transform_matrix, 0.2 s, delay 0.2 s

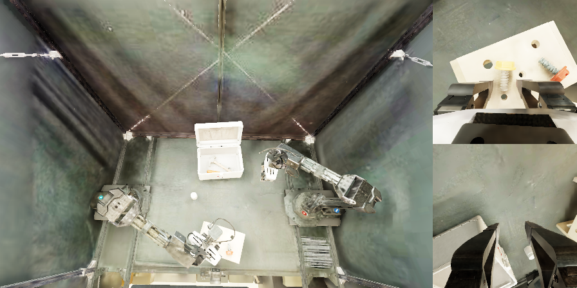R 116 -224 181, -28 16 -95, -93 19 31, 32. L -180 20 143, 28 -35 -89, -64 -76 10, 36. Camera -175 8 1137, 44 0 -90, 2 -100 1
right matrix: -0.230 -0.932 -0.281 0.116 -0.969 0.192 0.158 -0.224 -0.093 0.308 -0.947 0.181; gripper: 0.032
left matrix: 0.715 -0.641 0.279 -0.180 -0.544 -0.761 -0.353 0.020 0.439 0.101 -0.893 0.143; gripper: 0.036

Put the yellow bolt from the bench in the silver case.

right matrix: -0.231 -0.932 -0.281 0.116 -0.968 0.192 0.158 -0.224 -0.093 0.309 -0.947 0.181; gripper: 0.033
left matrix: 0.717 -0.640 0.277 -0.180 -0.542 -0.762 -0.354 0.020 0.438 0.103 -0.893 0.143; gripper: 0.000
